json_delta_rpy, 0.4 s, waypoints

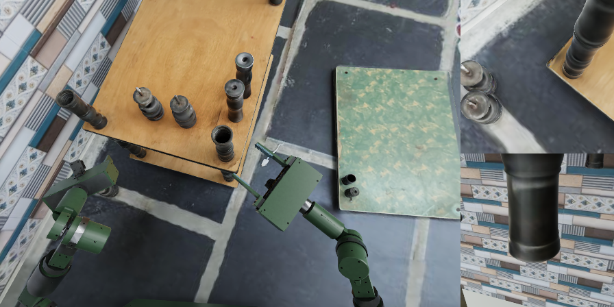R 653 -119 453, 58 81 11, -81 58 1, 85. L 655 326 330, 57 32 -75, 48 -88 -2, 86. Base. Camera 507 -105 1009, 29 5 -96, 5 -100 -4

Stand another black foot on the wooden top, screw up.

{"right": {"position": {"x": -0.1, "y": 0.0, "z": -0.2}, "rotation": {"roll": 0.1, "pitch": 0.1, "yaw": 0.0}, "grip": 1.00}, "left": {"position": {"x": -34.7, "y": 63.1, "z": -143.4}, "rotation": {"roll": 4.3, "pitch": -9.9, "yaw": 8.9}}}
